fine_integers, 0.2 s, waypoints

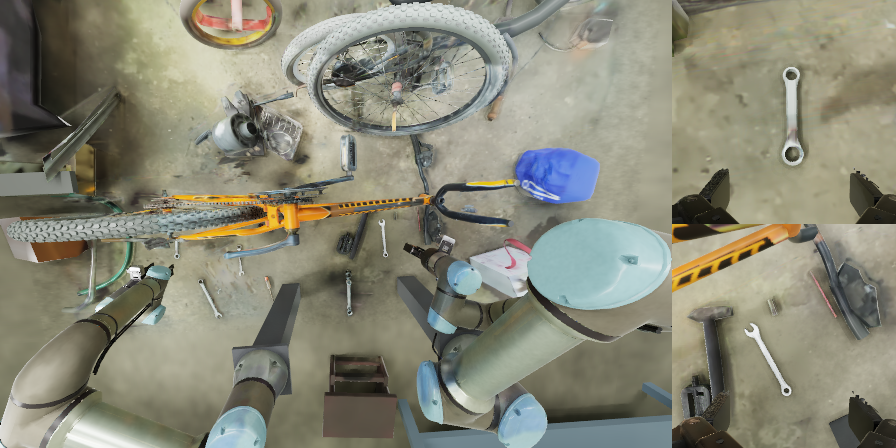R 277 -247 364, 0 1 -100, -45 -89 -1, 88. L 215 883 100, 24 -3 -97, -12 -99 0, 88. Camera 517 76 1243, -13 -2 -99, -6 -100 3
27682,-24696,36432,-30449,7281,46,8760,21545,88347,9971,30989,-1888,3829,8760

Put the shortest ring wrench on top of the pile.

27791,-26116,37437,-30386,7541,53,8750,21534,88353,9975,30981,-1912,3850,8760
